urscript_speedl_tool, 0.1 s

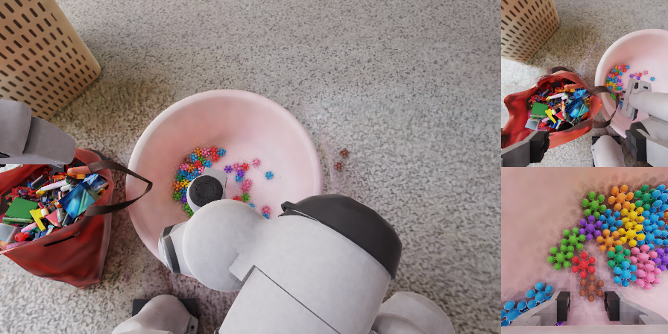R -127 854 119, -13 99 3, 25 1 97, 35. L -354 430 133, -2 100 -1, 100 2 1, 77. Camera 871, 0 96 27, 100 0 0

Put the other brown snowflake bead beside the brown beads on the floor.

speedl(in_tool([0.000, 0.000, 0.000, 0.00, 0.00, 0.00]), a=5) # right
rq_move(137) # right
speedl(in_tool([0.000, 0.000, 0.000, 0.00, 0.00, 0.00]), a=5) # left
rq_move(2) # left
